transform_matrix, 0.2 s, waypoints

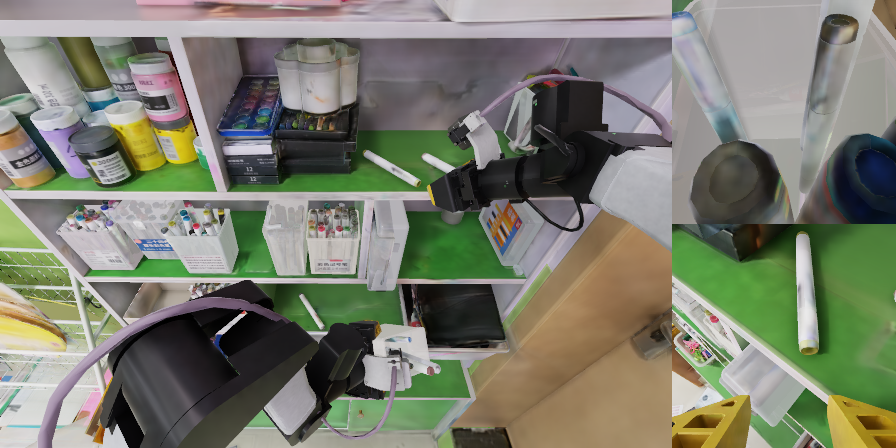R 481 -171 304, 63 55 -55, 65 -76 -2, 39. L 332 -81 -1, 55 -63 -54, -76 -12 -64, 76. Camera 61 3 605, 73 1 -68, 1 -100 0
right matrix: 0.431 0.651 0.625 0.481 0.342 -0.759 0.554 -0.171 0.835 -0.025 -0.549 0.304; gripper: 0.039
left matrix: -0.336 -0.763 0.553 0.332 -0.765 -0.121 -0.633 -0.081 0.550 -0.635 -0.542 -0.001; gripper: 0.076

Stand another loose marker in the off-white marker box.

right matrix: 0.393 0.638 0.662 0.508 0.327 -0.770 0.548 -0.155 0.859 0.001 -0.511 0.312
left matrix: -0.337 -0.762 0.552 0.332 -0.765 -0.121 -0.633 -0.081 0.549 -0.636 -0.542 -0.001; gripper: 0.034
